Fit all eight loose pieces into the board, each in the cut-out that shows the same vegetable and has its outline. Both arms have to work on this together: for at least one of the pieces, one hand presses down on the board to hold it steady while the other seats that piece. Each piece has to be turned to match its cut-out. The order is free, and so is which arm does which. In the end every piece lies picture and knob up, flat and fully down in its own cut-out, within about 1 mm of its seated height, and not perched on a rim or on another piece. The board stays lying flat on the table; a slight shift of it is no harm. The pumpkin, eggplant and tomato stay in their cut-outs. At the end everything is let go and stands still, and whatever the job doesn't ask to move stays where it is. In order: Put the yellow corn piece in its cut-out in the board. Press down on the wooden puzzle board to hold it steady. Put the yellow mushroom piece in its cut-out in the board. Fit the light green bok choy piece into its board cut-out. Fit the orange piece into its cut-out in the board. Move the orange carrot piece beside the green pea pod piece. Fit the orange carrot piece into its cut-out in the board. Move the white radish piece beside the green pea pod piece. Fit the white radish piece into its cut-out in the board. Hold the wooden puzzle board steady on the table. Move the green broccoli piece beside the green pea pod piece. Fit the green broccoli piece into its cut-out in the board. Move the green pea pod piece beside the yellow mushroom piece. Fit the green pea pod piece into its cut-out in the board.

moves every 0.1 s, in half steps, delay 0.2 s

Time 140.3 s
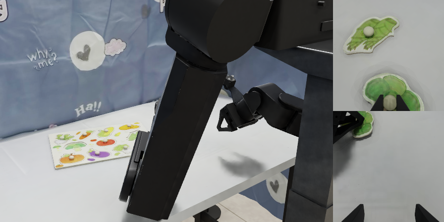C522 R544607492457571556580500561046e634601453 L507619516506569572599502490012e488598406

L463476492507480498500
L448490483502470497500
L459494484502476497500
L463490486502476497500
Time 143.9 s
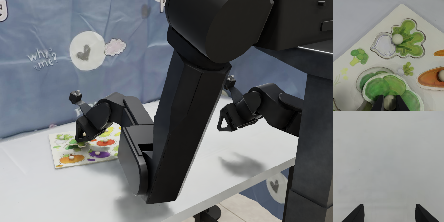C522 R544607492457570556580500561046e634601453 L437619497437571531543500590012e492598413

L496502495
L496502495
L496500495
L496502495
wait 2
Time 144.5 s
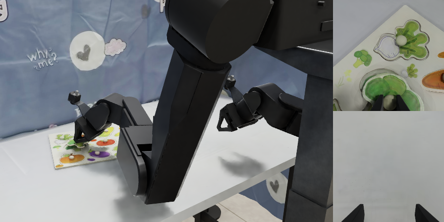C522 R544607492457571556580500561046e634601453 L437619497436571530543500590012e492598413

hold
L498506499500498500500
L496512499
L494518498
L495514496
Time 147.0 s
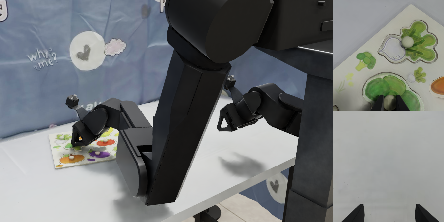C522 R544607492457571556580500561046e634601453 L435622496434569530542501591012e492598412

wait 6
L503498502
L503498502
L503498502
L505500504
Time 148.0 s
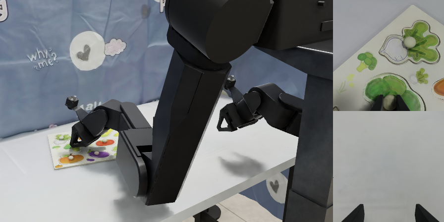C522 R544607492457571556580500561046e633601453 L434622495433568530542501591012e492598412

R486504515500494500500 L502492507500500500514
R474506528500486500500 L500486510502500501507
R462506554504480501500 L497478513505502504506
R459510570507476498500 L497470518506504505500
R467512566506480495500 L497466518506504505500
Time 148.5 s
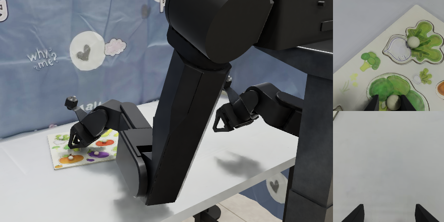C522 R538608494450571550574504568046e632601460 L434622495433568528540502592021e492598412

R464510563505480496500 L496454522510504507506
R460514560504478498500 L496444525511504508506
R463512568507480498500 L493438525513504510500
R465514569505480496500 L507438518511512506523
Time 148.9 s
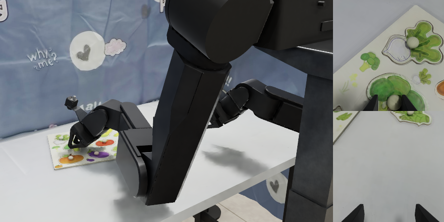C522 R529609504442570541561503580046e630599476 L434622495432568528540502591025e491598412

R462516569504478495500 L517438511506522502523
R464516571504480495500 L516438502505524504514
R464514573505480496500 L520452493503524502500
R464518571502480497500e477474560 L529456495503526500500
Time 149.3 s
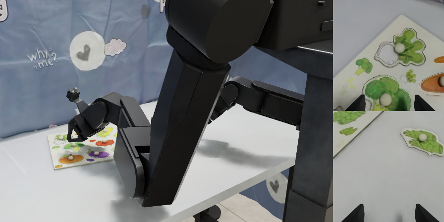C522 R519612515435570530543502590046e626594491 L436615495437569536551501586047e489598408

R468520571504482495500e474476553 L528452499504524501500
R471520568502484497500 L524452498505522504500
R475520559501486496500 L524458501503522502500
R483520555502490494500 L523462500503518502500
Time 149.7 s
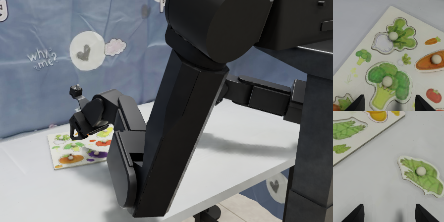C522 R511614523431569520530502595046e621591500 L440613493444571542561501579047e487598402

R487516543501492496500 L517464501505514504500
R490516530501492496500 L518466503506514502500
R493516525 L519472502505510504500
R495512524 L517472501505506504500
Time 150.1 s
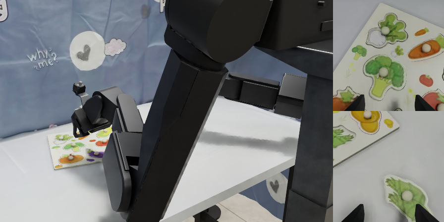C522 R507616531430570516523501597046e617587506 L444611491449573546568501574047e485598398

R495510519 L520474503505506504500
R493508515 L519472505506504505500
R491508516 L518472503506504505500
R489506514 L521474506505506504500
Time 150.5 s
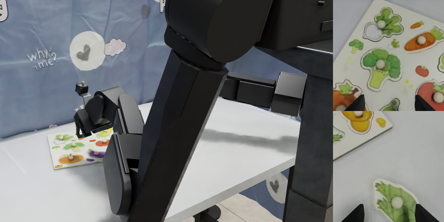C522 R507617534431571517523500597046e616586508 L446611490449573546568501573047e485598396

R491504508 L518474506505504504500
R493500502 L511474508508504503500
R496500499 L510474510508504503500
R496500499 L509476512508504503500
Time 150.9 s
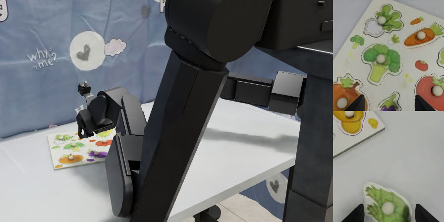C522 R506618536432571517523500597046e615586509 L447611488449573545568502573047e486599395

L509474512508504503500
L509476512506504502500
L507480510503504502500
L504488508
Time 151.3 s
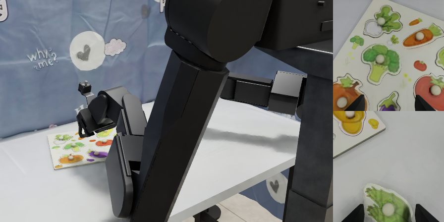C522 R505618536431571517523500597046e614586509 L448609489449572547569501573047e486599395

L501490506
L500494503
L499494502
L499496502
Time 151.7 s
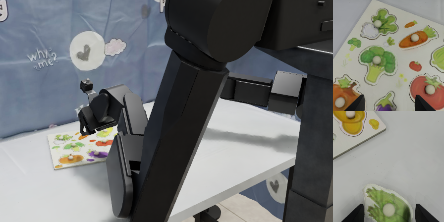C522 R505618536431571516523500597046e614585509 L448608489449572548569501572047e486599395

L499496502
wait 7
R497506500500498500500
R497510500
R496514502
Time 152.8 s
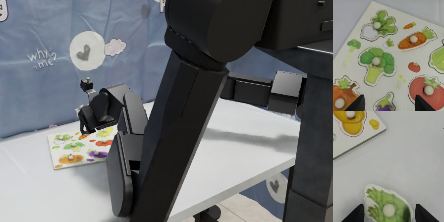C522 R505618536431571516522500598046e614585509 L448608490449571548569501572047e486599395

R497516500
R497516500
R499514502501500498484
R500512503503500500484
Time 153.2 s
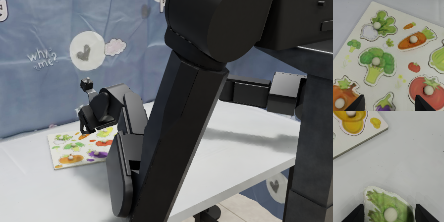C522 R504621536431571515522501598046e613586509 L448608490449571548569501572047e486599395

R500508503503500500491
R503506502
R502504501
hold
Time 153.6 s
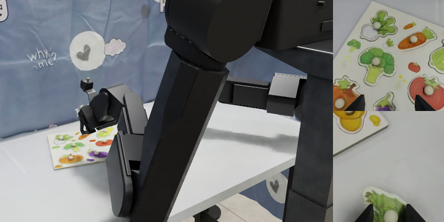C522 R504622536431570515522500598029e613586509 L448608490449571548569501572047e486599395

hold
R504506501500500497500
R506508499498500496500
R506508499
R503504500
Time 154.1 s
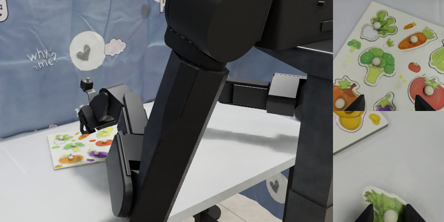C522 R504623536431571515522500598029e613586509 L448608490449571548569501572047e486598395

R503502500498500499477
R503502500498500499477
R503502500498502499489
hold
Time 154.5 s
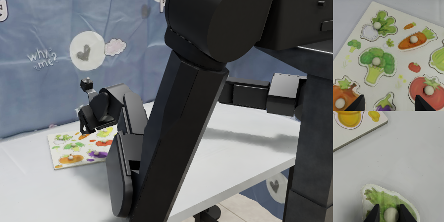C522 R504623536432571515522500598012e613586509 L448608490449571548569501572047e486598395

hold
hold
R495476504504500505490
R488450509509500512490
R495440481508514509490
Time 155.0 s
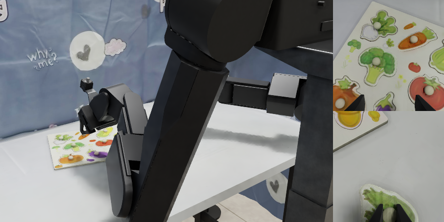C522 R504623536432572515522500598012e613586509 L448608490449571548569501572047e486598395

R502438454505530506490
R501458413500528507490
R498486390495524506490
R498492423496518505490
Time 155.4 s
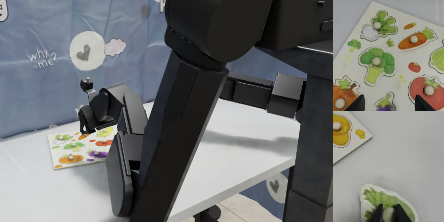C522 R506614530436570533543497590012e612591502 L448608490449571548569501572047e486598395

R503492430498518503490
R510494434500528503490
R503498427496518505490
R501504416495516504490
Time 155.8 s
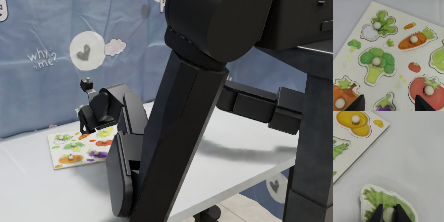C522 R508613521443569544558496581012e609598490 L448608490449571548569501572047e486598395

R511498433499528502490
R507502435495522504490e481526415
R499508429495516504490e479520416
R509508449499520502490
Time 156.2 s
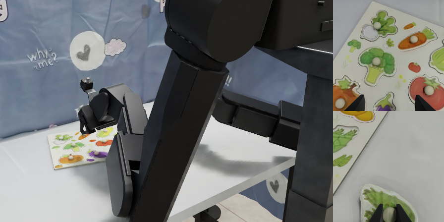C522 R509615506450570551571499570012e605604473 L448608490449571548569501572047e486598395

R506516449496518499490
R504514455496514499490
R502520474498506499490
R504526488
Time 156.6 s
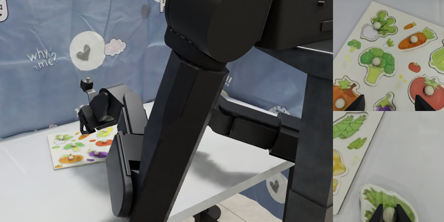C522 R509616499456570556579501562012e602606464 L448608490449571548569501572047e486598395

R506526495e507500510
R506526495e507498513
R504520498502500497490
R506516505
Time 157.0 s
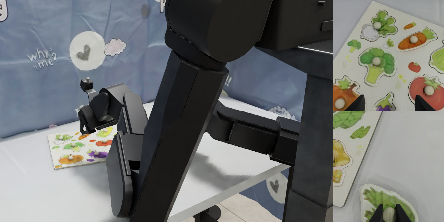C522 R509620496456571555579501562012e601606461 L448608490449571548569501572047e486598395

R503512502
R503512502
R503510502e505498514
R503506502e505498514
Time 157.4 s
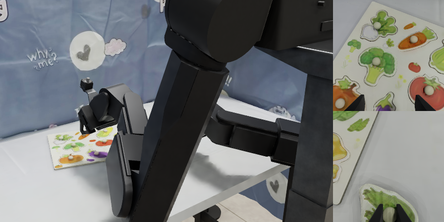C522 R509622497457571556579500561012e602606462 L448608490449571548569501572047e486598395

R503502502
R504500508
R502498507
R504500508
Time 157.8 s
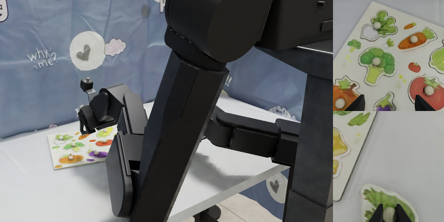C522 R510623496457571556579501561012e602606462 L448608490449571548569501572047e486598395

R502498507
R501500506
hold
hold
hold
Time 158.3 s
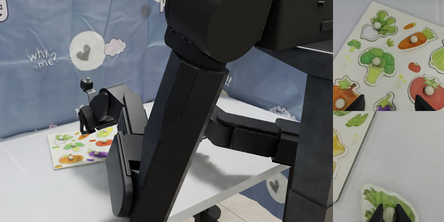C522 R510623497457571556579500561012e602606463 L448608490449571548569501572047e486598395

hold
R502500501500500500514
R502498501500500500506
R499490502500500503506
R496482502501500506500
R492466504504500508507 L520504503
R488452506506500512507e494498518 L542506504500504500500
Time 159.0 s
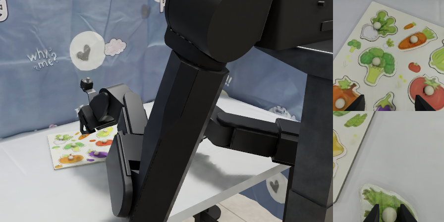C522 R510623497457571556579500561019e602606464 L448608490449571548569501572047e486599395

R511446508504504508526e505498516 L570512508502506497500
R535452507500508503523 L586520505501506496500
R550458508499510504513 L597526508500508493500
R559470505498512503500 L593522510501508496500
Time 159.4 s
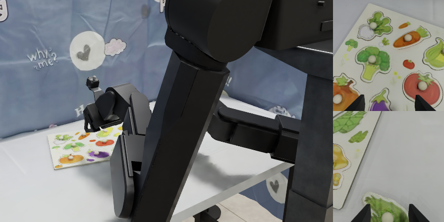C522 R512614499457568560581501558046e604606465 L458608490449570550571503570047e490600395

R578484507497514500500 L585516507
R582490507497514500500 L592520508500506493500
R584488509498514499500 L595520507500508493500
R580486508497514500500 L589518505501506496500
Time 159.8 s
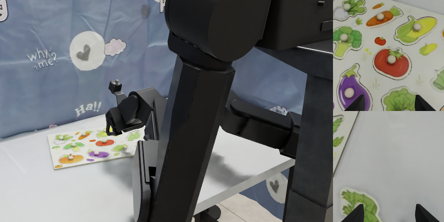C522 R524611501461568562586501552047e611605465 L471610492451570551574502568047e497603396

R580486508497514500500 L591518506501506496500
R582488507497514500500e556494460 L592518508499506494500
R582488507497516500500e558492454 L592518508500506493500
R582488505497516500500 L589518505501506496500
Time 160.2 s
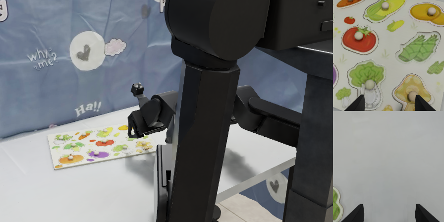C522 R538609504468569565590500544047e621604462 L485613493452570553576503565047e506605396

R577486508498514499500 L585522504499506494500
R571490509498512499500 L578526504498504493500
R559492505500510500500e539488465 L563522503
R547494501497508500500e530490460 L556524502496504495500e514500505
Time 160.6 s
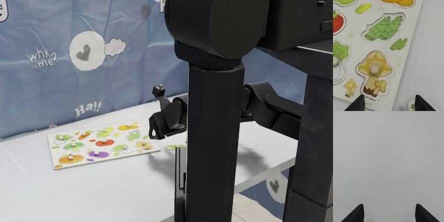C522 R554607507476569568594499535047e631602457 L500614494455570556578501562047e514606397

R539498495494508501500 L546524500496504495500e501500506
R528496496 L534520501
R525498497 L520520500
R525500497 L520520500
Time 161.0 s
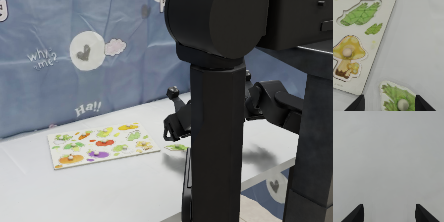C522 R559607508478570568595500531047e636601454 L507615495458571557580499561047e517606398

R525498497e519492479 L521518499e497500508
R522498494e517494475 L522518497e492498507
R525500494 L525516504
R516500495 L510514503
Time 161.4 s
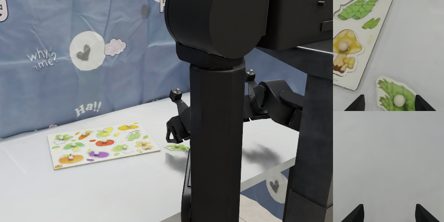C522 R563607509479570568595499531047e639599454 L511617495458570557579499561047e517606398

R514498495 L507512500
R511498496 L507508500e495500506
R508500493 L506506502e495500506
R508500493 L502506504
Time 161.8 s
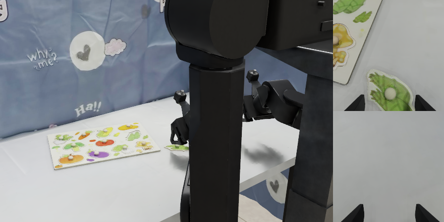C522 R564607509478570568595500531047e640599453 L512618495457571556579499561047e517606399

R508500493 L498510499
R508500493 L498512499
R505500494 L498508499
L498504499
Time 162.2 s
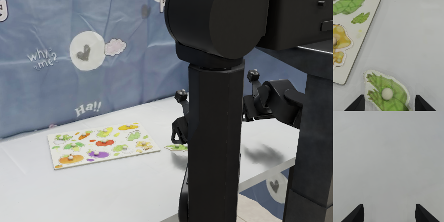C522 R565607508478570568595500531047e641598452 L512618495458571556580499560047e516606399

hold
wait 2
L492506504
L487512507
L484512508
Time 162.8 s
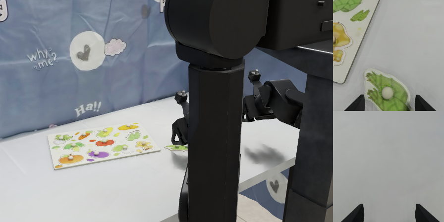C522 R565607508478571567595500531047e641598452 L513619495458572556580499560047e516606400

L487512507
L492512504e480496507
L495512504e478496509
L495508506501502506484
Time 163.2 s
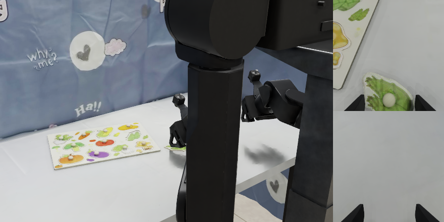C522 R565607508478571567595500531047e641598452 L510622496458572555579499562047e514606400

L504510505500502503484
L506508502498502499491
L507502500
L504502501
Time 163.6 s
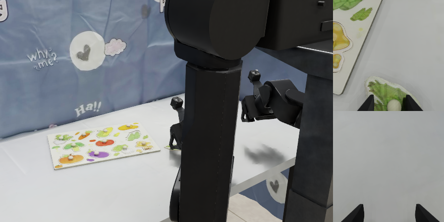C522 R565607508478571567595500531047e641598452 L509623497456571556579501561030e512605401

L504500501
L504500501
L504500501
L504500501
L504500501
L504500501
L504500501
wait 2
L503500500500500500478
L503500500500500500478
L500502500500500500487
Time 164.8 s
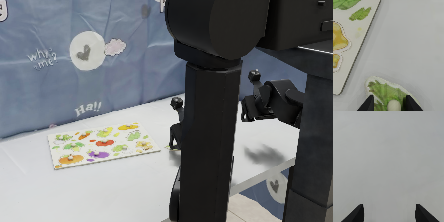C522 R565607508478571567595500531047e641598452 L510623497457571556579501561021e512605401

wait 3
L498476506507498500504
L496450515513500503500
L491446518512516501500
L483446519509530502500
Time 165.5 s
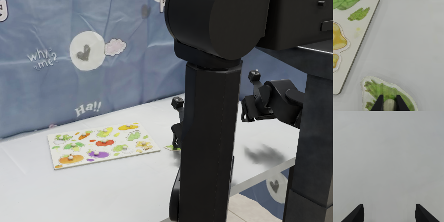C522 R565607508478571567595500531047e641598452 L510621498459570558581499559012e508605401

L463454515508534506500
L460466512505536506500
L464468518505536506500
L463466522506534505500
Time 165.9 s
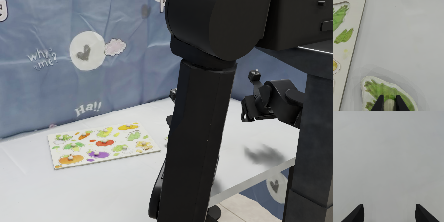C522 R565607508478571567595500531047e641598452 L509618501474571566592498539012e499602400

L459470521506534505500
L457476520505534506500
L454478518505532506500
L455482519505532506500
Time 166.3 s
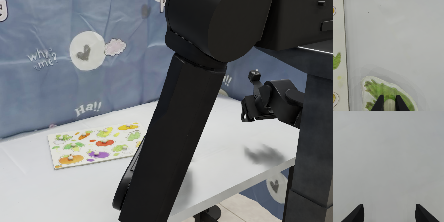C522 R565607508478571567595500531047e641598452 L505616504494570571599497511012e483597399

L453492519501532508500
L450496520500532507500
L450496522501532506500
L451498521500532507500
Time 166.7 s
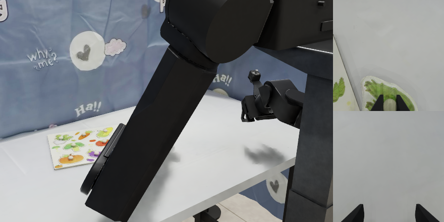C522 R565607508478571567595500531047e641598452 L501614508514568572599497484012e470588400

L453502519500532507500
L455502519500534507500
L455506516497532508500
L453506519497532508500
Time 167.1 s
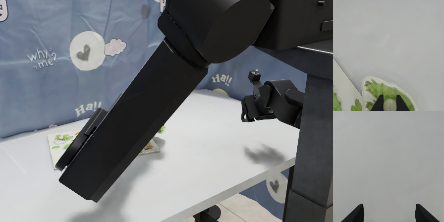C522 R565607508478571567595500531047e641598452 L497613512532568566591499457012e460579405

L455506519496532505500
L454508518496532505500
L457510520498532503500
L457512520496532505500
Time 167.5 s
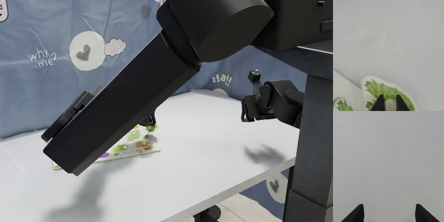C522 R565607508478571567595500531047e641598452 L491613514547569555576500435012e453569414

L467514520496532505500
L475514519498530503500
L480512513498518503500
L484512508
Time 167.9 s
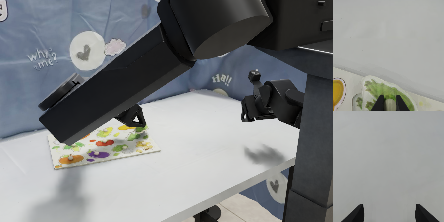C522 R565607508478571567595500531047e641598452 L484616516558570541557501418012e451560424

L493510500
L496512499
L497510500
L497510500
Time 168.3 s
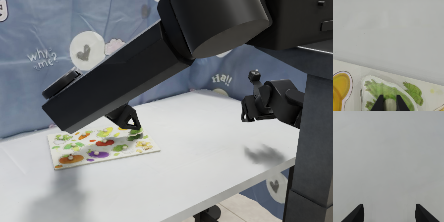C522 R565607508478571567595500531047e641598452 L481618516558571540556500417012e451557429

L499508502
L502504504
L506500505
L508496506
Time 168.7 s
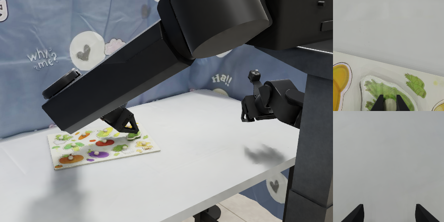C522 R565607508478571567595500531047e641598452 L479621515558571540557500418012e452557429

L508496506
L508496506
L508496506
L506494505
L502496504
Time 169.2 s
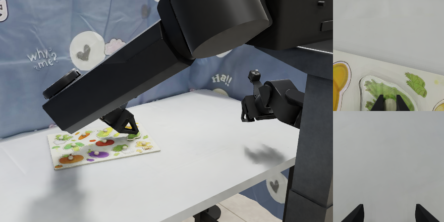C522 R565607508478571567595500531047e641598452 L480621515558571539556500417012e452557429

hold
hold
hold
hold
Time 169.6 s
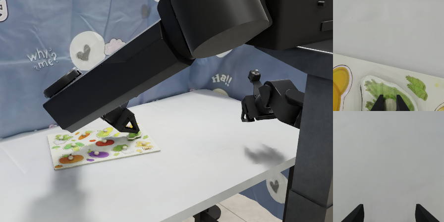C522 R565607508478571567595500531047e641598452 L480620516558571539556501417012e452557430

L498502499500502500500
L496504499
L493506500
L491508498
L492508497
L494508498
